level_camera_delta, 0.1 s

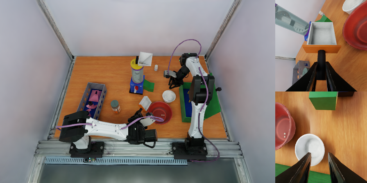R 213 867 554, -47 86 -21, 2 24 97, 30. L -4 805 327, 7 42 90, 53 75 -40, 15. Camera 966, -1 86 51, 100 1 0

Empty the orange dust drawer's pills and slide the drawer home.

R500500500500500500499 L476533517488483454494
